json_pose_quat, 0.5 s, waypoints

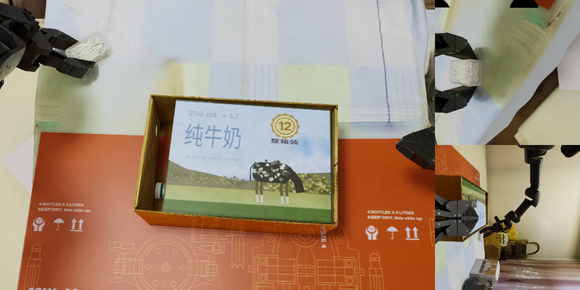R 373 -268 192, 17 99 2, 99 -17 0, 0. L 618 298 17, 31 -39 -87, 79 61 0, 53. Camera 160 -2 845, 31 2 -95, 1 -100 -2
{"right": {"position": [0.373, -0.268, 0.192], "rotation": [0.459, -0.536, -0.453, -0.545], "gripper": 0.000}, "left": {"position": [0.618, 0.298, 0.017], "rotation": [0.232, 0.426, 0.867, -0.113], "gripper": 0.053}}

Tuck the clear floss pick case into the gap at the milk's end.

{"left": {"position": [0.610, 0.290, 0.072], "rotation": [0.252, 0.378, 0.880, -0.137], "gripper": 0.011}}
